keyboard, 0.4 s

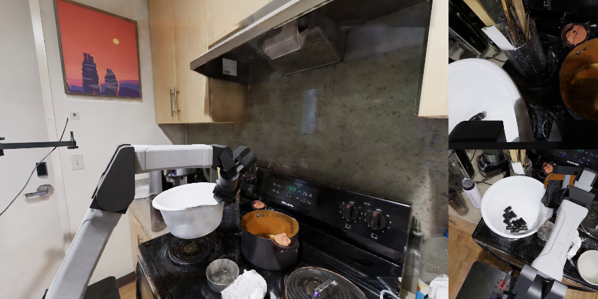R -10 288 618, -3 65 76, 91 34 -25, 12. Camera 530, 0 14 99, 100 1 0

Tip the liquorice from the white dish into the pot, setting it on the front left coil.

> d56 r52 s35 k1 e9 l12 x12
